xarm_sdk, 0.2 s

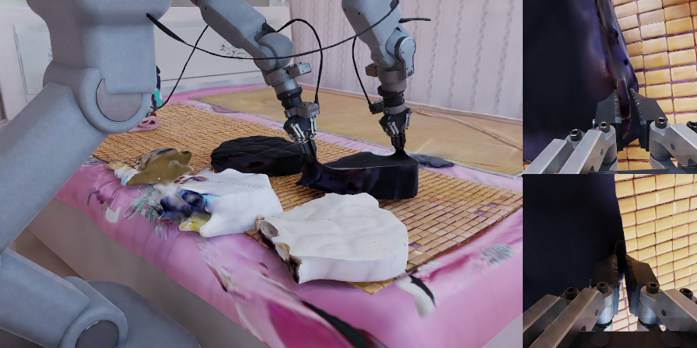R 700 -261 113, 31 -2 -95, 94 -16 31, 10. L 475 -146 107, 12 -36 -92, -99 4 -15, 10. Camera -481 -1021 497, 63 71 -32, 75 -66 0
right.set_servo_cartesian([700.1, -261.2, 113.3, 161.9, -1.7, 80.6])
right.set_gripper_position(83)
left.set_servo_cartesian([475.0, -146.2, 106.9, -170.9, -20.7, -95.8])
left.set_gripper_position(82)

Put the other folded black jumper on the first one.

right.set_servo_cartesian([702.1, -236.7, 169.7, 162.1, -5.3, 76.5])
right.set_gripper_position(0)
left.set_servo_cartesian([477.0, -131.7, 161.3, -170.3, -20.4, -101.6])
left.set_gripper_position(0)
